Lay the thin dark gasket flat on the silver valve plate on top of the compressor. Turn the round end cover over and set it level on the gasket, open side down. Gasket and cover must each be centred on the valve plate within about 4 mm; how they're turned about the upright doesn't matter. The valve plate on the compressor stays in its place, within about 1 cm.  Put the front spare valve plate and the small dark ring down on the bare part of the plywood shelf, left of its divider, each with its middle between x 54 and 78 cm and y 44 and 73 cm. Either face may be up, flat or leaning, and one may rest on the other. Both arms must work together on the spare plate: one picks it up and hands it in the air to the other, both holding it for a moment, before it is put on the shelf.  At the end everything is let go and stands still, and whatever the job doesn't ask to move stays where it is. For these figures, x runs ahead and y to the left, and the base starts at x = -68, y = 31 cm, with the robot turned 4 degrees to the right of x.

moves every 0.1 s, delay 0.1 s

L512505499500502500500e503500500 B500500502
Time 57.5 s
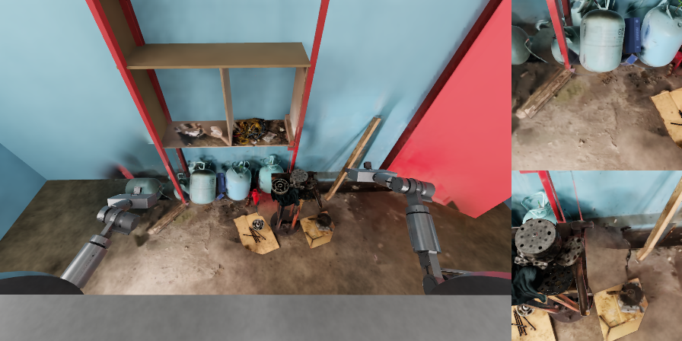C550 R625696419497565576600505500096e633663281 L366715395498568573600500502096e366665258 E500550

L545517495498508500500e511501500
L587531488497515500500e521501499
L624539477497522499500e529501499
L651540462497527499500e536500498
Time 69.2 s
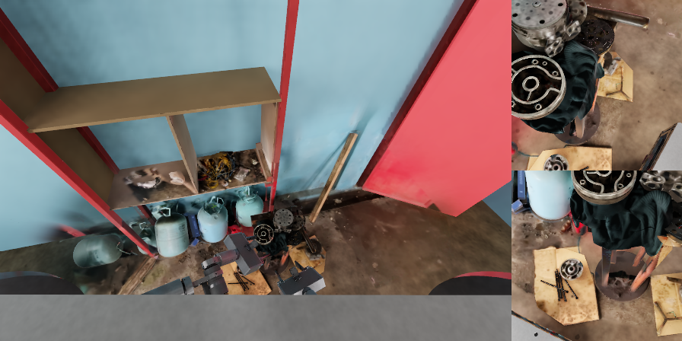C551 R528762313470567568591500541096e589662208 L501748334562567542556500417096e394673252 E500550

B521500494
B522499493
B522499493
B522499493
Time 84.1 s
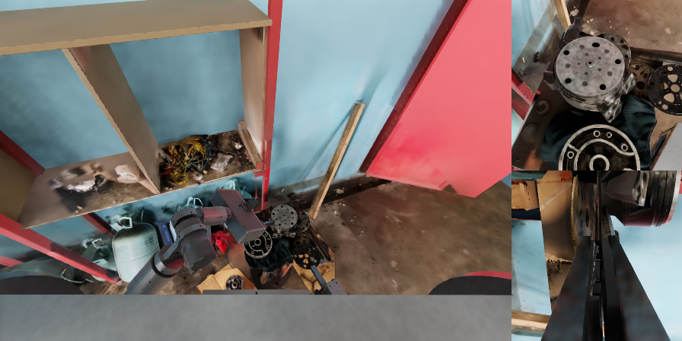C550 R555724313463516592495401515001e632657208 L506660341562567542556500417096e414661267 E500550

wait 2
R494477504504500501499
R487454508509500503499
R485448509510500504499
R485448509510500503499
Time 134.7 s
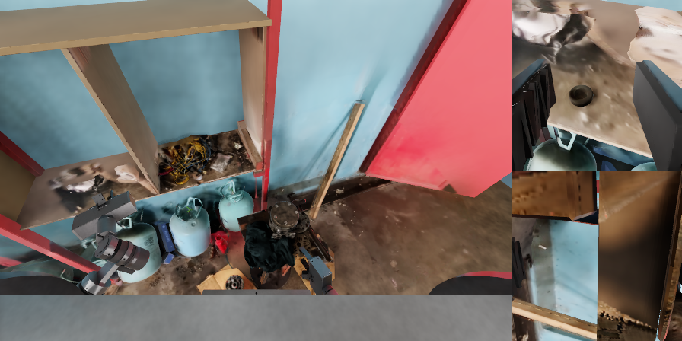C550 R549738331464537585485407534071e621659218 L360661357444537574580500560037e367665236 E500550

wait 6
R502501497e503500499
R504502492e506499497
R504502490e506498496
R502502494e503499497
R501501498
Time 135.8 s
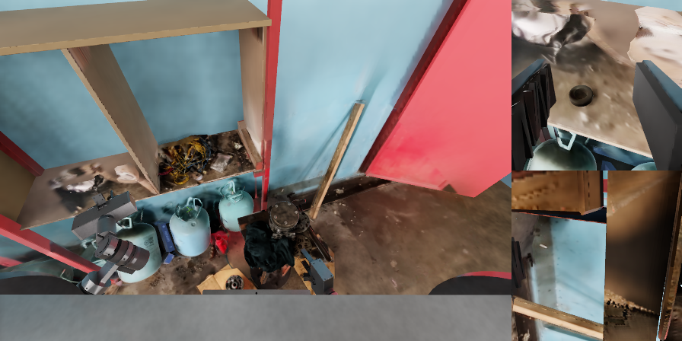C550 R551738329464537586486407534071e622659217 L360661356444537574580500560037e367665236 E500550

hold
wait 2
R500500500501500501500e501501502
R500496501505500502500e502502505
R500490502510501503500e501504507
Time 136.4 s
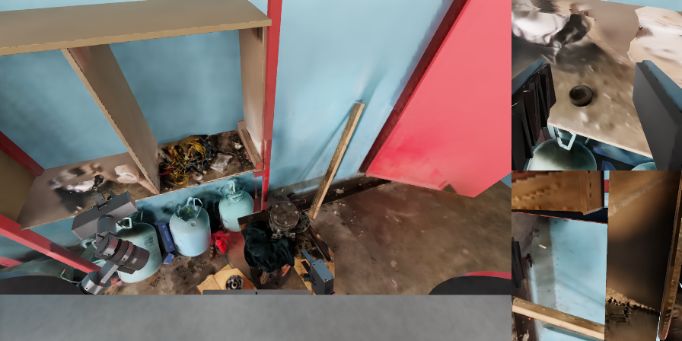C550 R551737328464535586486406532071e623659218 L360661356444537574580500560037e367665236 E500550

R501485502513501505500e501505509
R501482499514500506500e501505510
R501480495514499506500e501505510
R502481493513499506500e501504510
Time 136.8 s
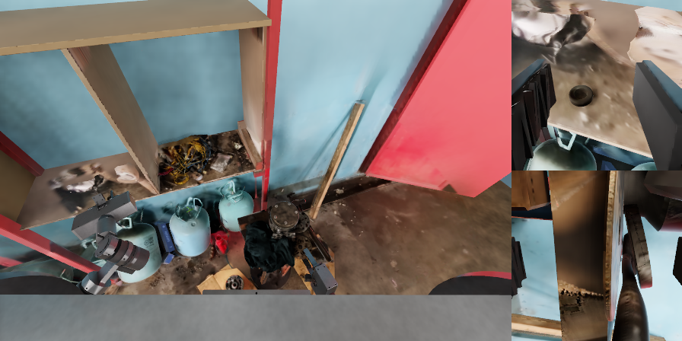C550 R551730328462514592494401513070e623661222 L360661356444537574580500560037e367665236 E500550

R502484493511499505500e501504509
R501491496506499503500e500502505
R500497499e500501502
hold
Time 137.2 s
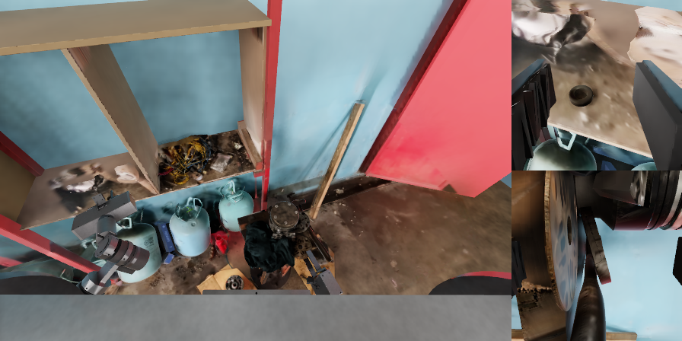C550 R552724326461500592500400500070e623662224 L360661356444537574580500560037e367665236 E500550

hold
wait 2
R500507502e496503507
R498517506e490507519
R497517508e489508522
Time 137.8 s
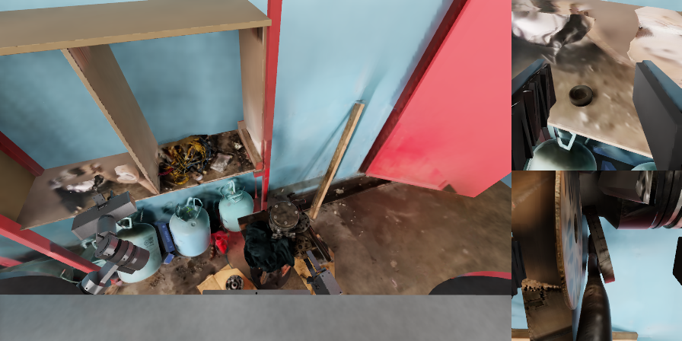C550 R552727326461500592500400500070e623663226 L360661357444537574580500560037e367665236 E500550

R498508505e494504512
R499502502
hold
hold
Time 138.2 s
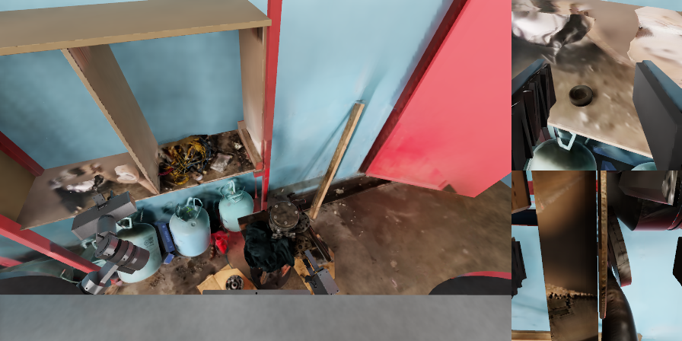C550 R551730328461500592500400500070e620664231 L360661357444537574580500560037e367665236 E500550

hold
R500500500500500500460
R500500500500500500460
R500500500500500500460
R500500500500500500466
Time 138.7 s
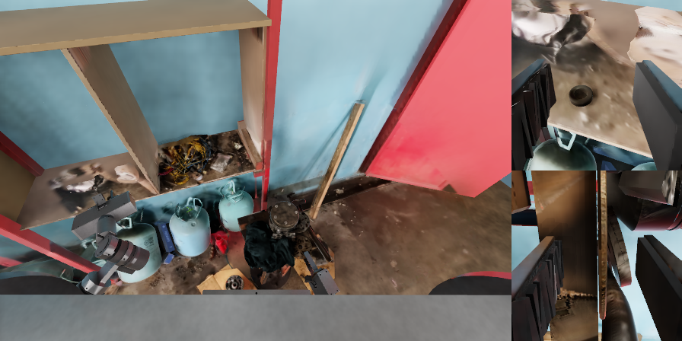C550 R551730328461500592500400500024e620664231 L360661357444537574580500560037e367665236 E500550

R500500500500500500486
hold
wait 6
R506487483
R512474466
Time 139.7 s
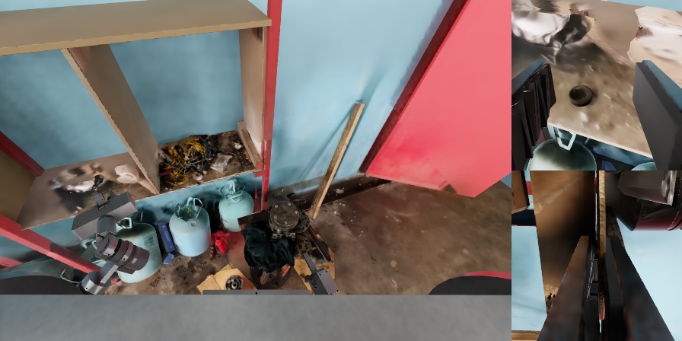C550 R551728327460500592500400500003e622663229 L360661356444537574580500560037e367665236 E500550

R511466469
R507461480500499500498
R500456490500497500498
R495452497500496499498
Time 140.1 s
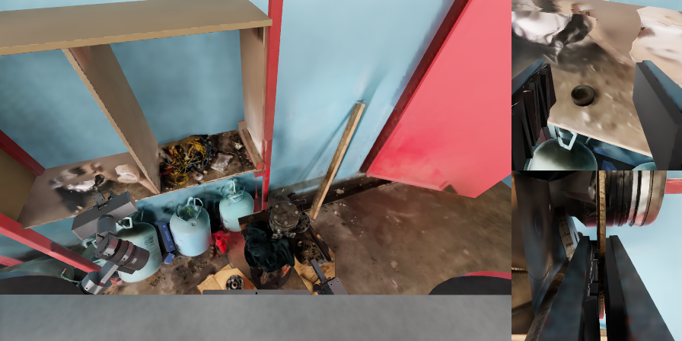C550 R554713317459500591500400500003e631656213 L360661357444537574580500560037e367665236 E500550

R486454500501495500498
R479458501501494500498
R470462501500492500498
R464464501500491500498
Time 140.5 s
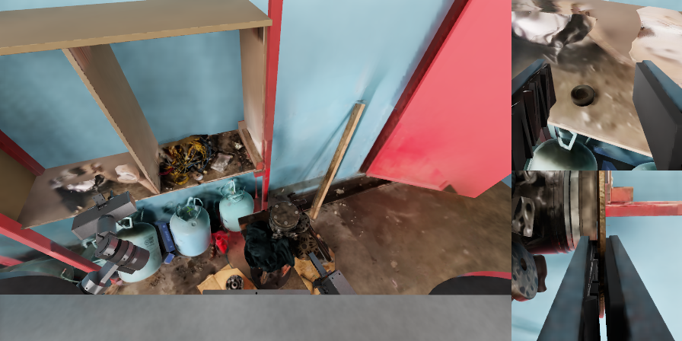C550 R547695317452500588500400501003e638652207 L360661357444537574580500560037e367665236 E500550

R462465502501491500498
R462465502501491500498
R462464502501491500498
R462464502501491500498
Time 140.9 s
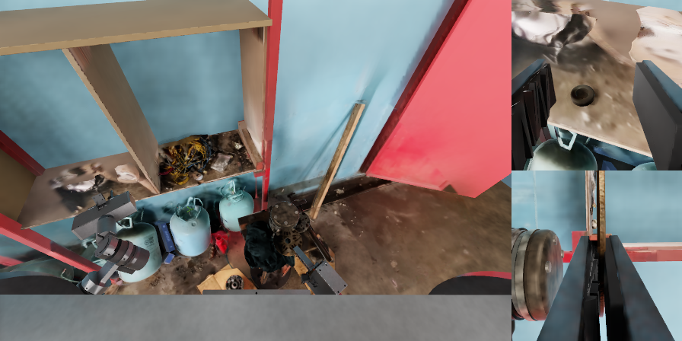C550 R531680317440501580500400501003e639654210 L360661357444537574580500560037e367665236 E500550

R479479501500495500498
R495493501
hold
hold
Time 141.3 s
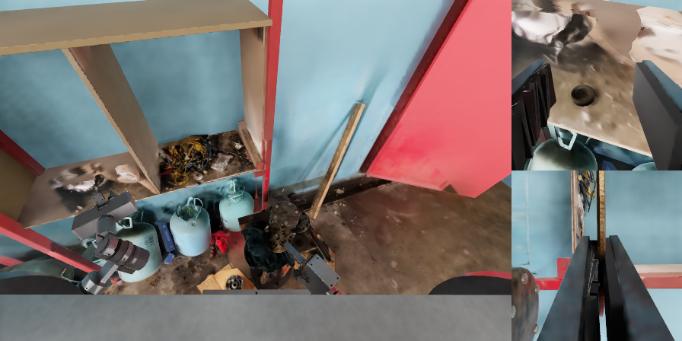C550 R523673317435501576500400501003e638656214 L360661356444537574580500560037e367665236 E500550

hold
L507500503500502502500e501501502
L527498509499509507500e502501504
L553495516498518515500e502501507
L579494518498525523500e503502510
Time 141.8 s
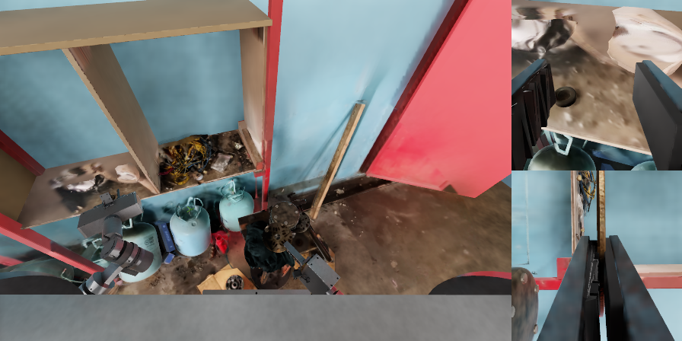C550 R523673318435501576500400501003e638656214 L368660359449534579585508552037e367665237 E500550

L603494513499531529500e503502513
L623495503501536533500e503502514
L636498487504538537500e504502514
L642503467508539540500e505502514
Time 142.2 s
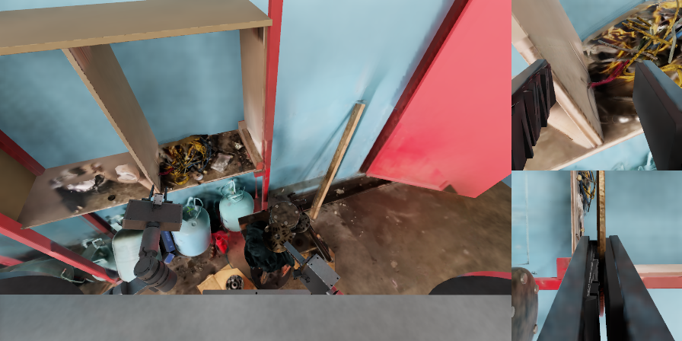C550 R523673318435500576500400500003e638656214 L416658363481517597586550508037e368665242 E500550

L641508447512540541500e504501513
L630515430516539539500e504501511
L613522418518536535500e504501510
L593526415518532531500e504501509
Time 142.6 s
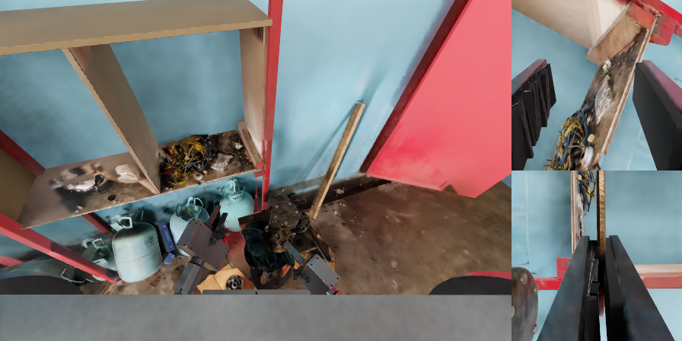C550 R523673318435500576500400500003e638656214 L474662338535502594538591484037e370666247 E500550

L570525422517526525500e504501508
L546521437513519518500e503501506
L524513463508511510500e501500503
L508505486503505503500e500500501
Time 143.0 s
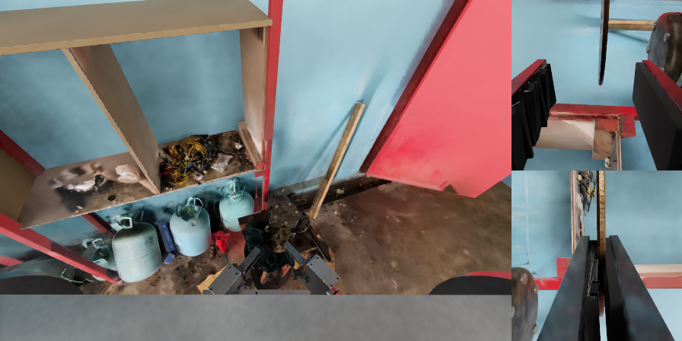C550 R523673318435500576500400500003e638656214 L501672309564500576502600498037e372666250 E500550

L501501498
hold
hold
hold
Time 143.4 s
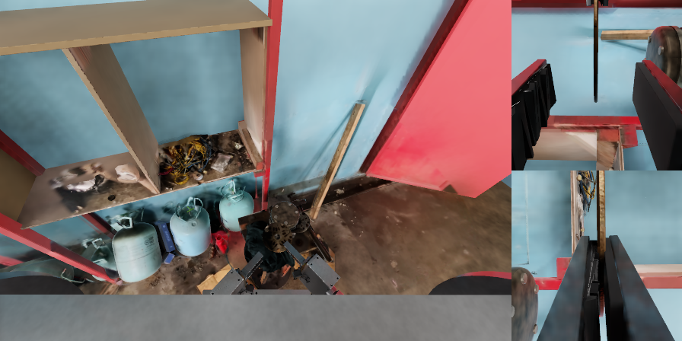C550 R523673318435500576500400500003e638656214 L502673307567500575500600500037e372666251 E500550

L510501510e511501508
L527501530e528502524
L530498534e531501528
L515497517e516500515
L504499503
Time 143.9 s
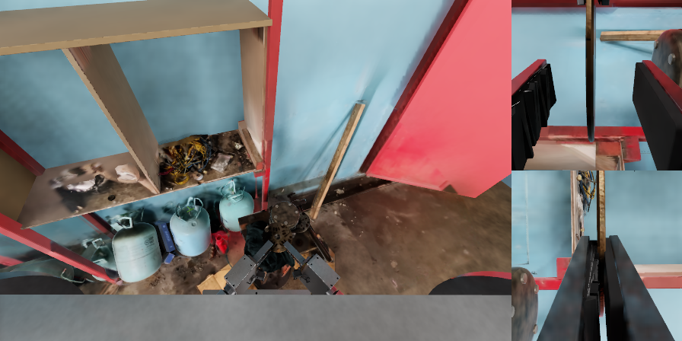C550 R523673318435500576500400500003e638656214 L511673317567500575500600500037e380667258 E500550

hold
hold
hold
L500500500500500500464
L500500500500500500464
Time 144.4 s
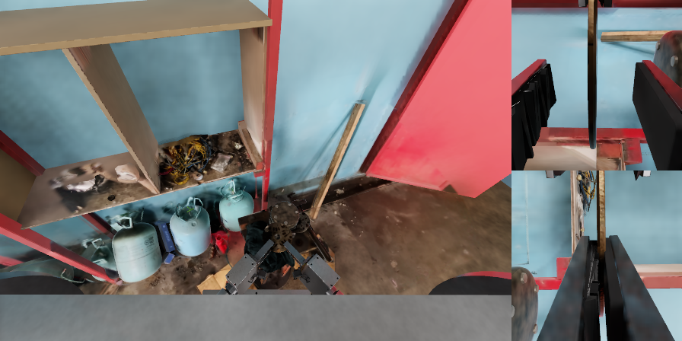C550 R523673318435500576500400500003e638656214 L511673317567500575500600500025e380667259 E500550

L500500500500500500488
hold
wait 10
R500500500500500500530
R500500500500500500530
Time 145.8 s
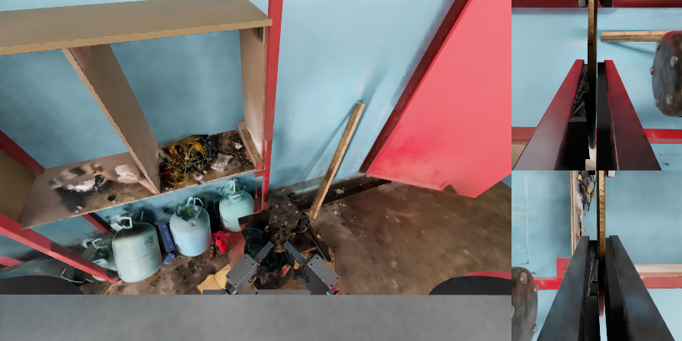C550 R523673318435500576500400500011e638656214 L511673317567500575500600500003e380667259 E500550

R500501500501500500512
hold
hold
hold
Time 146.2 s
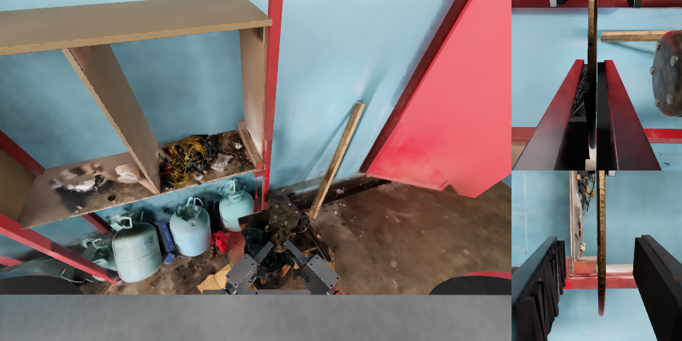C550 R523673318435500576500400500032e638656214 L511673317567500575500600500003e379667258 E500550

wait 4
L487502508499496500499e495500496
L452510528497487499499e481500489
L406519548495476499499e463499482
L364523557494466500499e449496475
L333520553495461501499e440491471
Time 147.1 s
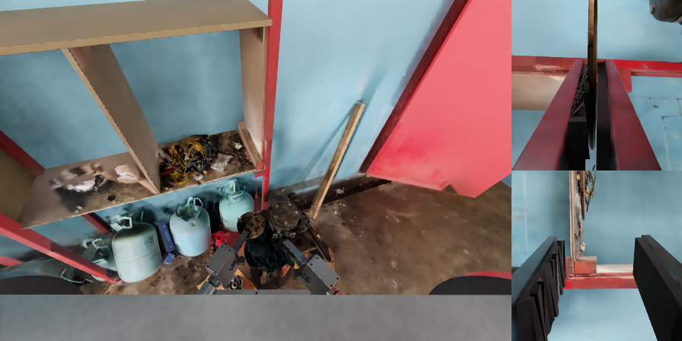C550 R523673318435500576500400500032e638656214 L482678332544503590502600495003e370666253 E500550

L399511526498478501499e463493483
L394504517500478502499e463490483
L342495519502466503499e448483477
L340487507504467504499e447479477
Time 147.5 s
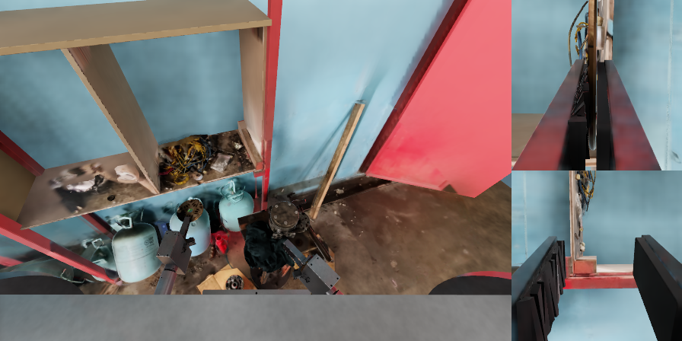C550 R523673318435500576500400500032e638656214 L433681345507506600504600494003e352663245 E500550

L378482498504475504499e458481483
L428486496503485503499e475487490
L474494498501495501499e490495496
L495499499
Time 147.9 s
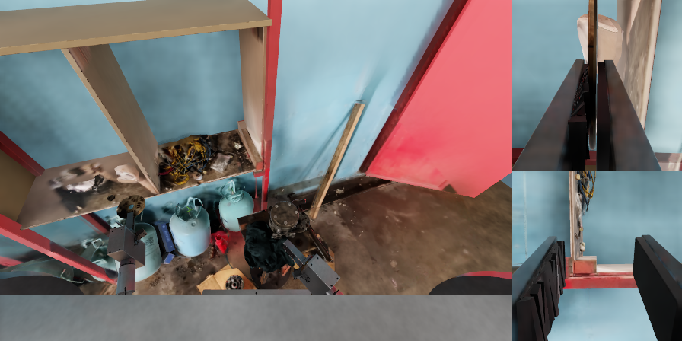C550 R523673318435500576500400500032e638656214 L380675345469500595500600500003e335656238 E500550

hold
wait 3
L498508514e500502510
L490525543500501501499e500506531
L480532565e499507546
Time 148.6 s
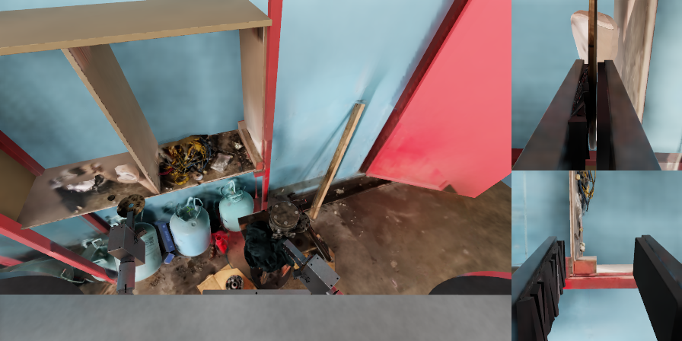C550 R523673318435500576500400500032e638656214 L378678350469501595500600499003e335656241 E500550

L478522555501499500499e499504539
L489507525e500502518
L498501505
hold
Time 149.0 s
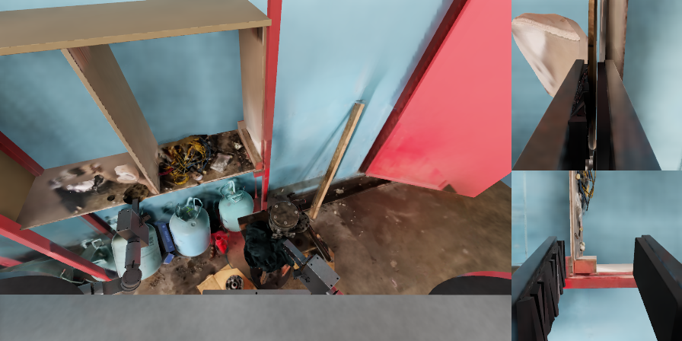C550 R523673318435500576500400500032e638656214 L372686367468500595500600500003e334657253 E500550

hold
hold
L500500500500500500531
L500500500500500500531
L500500500500500500512
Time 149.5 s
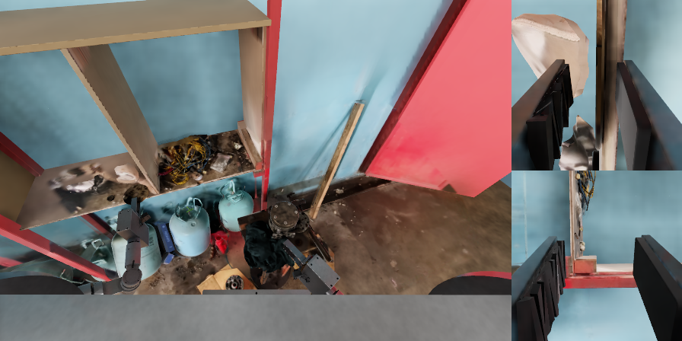C550 R523673318435500576500400500032e638656214 L372686367468500595500600500027e334657253 E500550

hold
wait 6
L508495481e500499490
L519484447e499497473
L519483441e498495469
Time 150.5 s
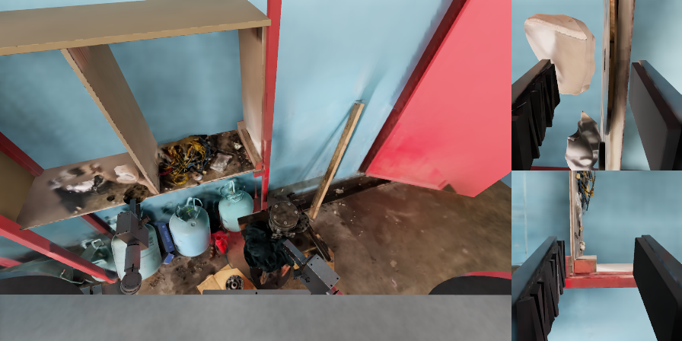C550 R523673318435500576500400500032e638656214 L375683360468499595500600501033e334657250 E500550

L509493471e499497484
L502500494
hold
hold
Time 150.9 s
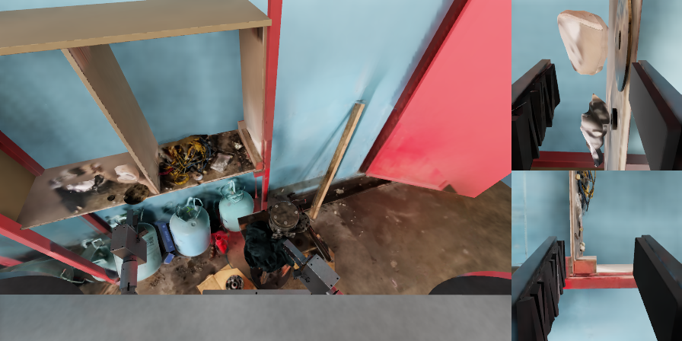C550 R523673318435500576500400500032e638656214 L378680349468500595500600500033e334656244 E500550

hold
hold
hold
hold
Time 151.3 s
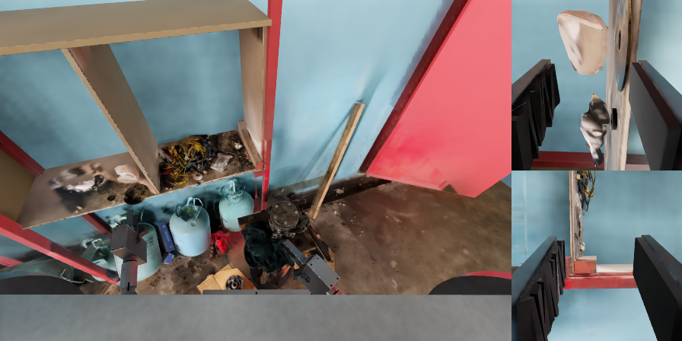C550 R523673318435500576500400500032e638656214 L378680349468500595500600500033e334656244 E500550

hold
hold
hold
hold
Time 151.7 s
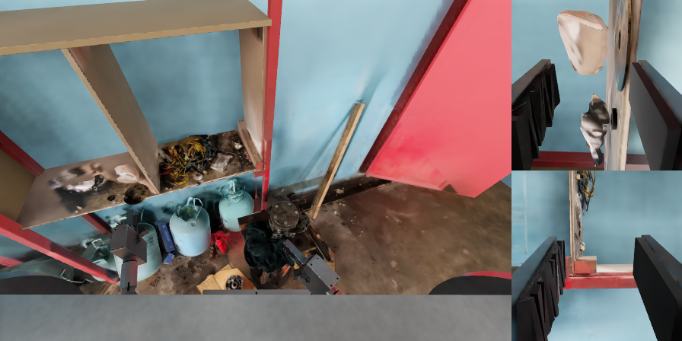C550 R523673318435500576500400500032e638656214 L378680349468500595500600500033e334656244 E500550

hold
hold
hold
hold
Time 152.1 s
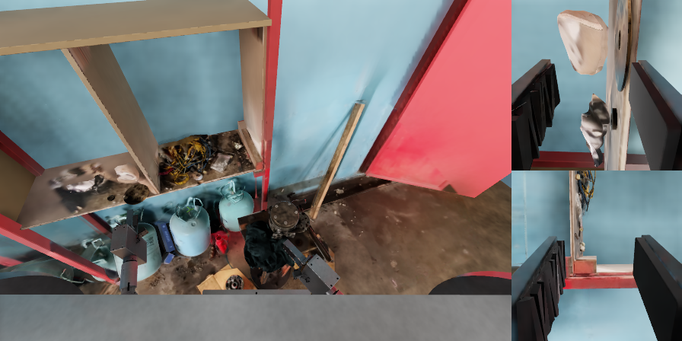C550 R523673318435500576500400500032e638656214 L378680349468500595500600500033e334656244 E500550

done
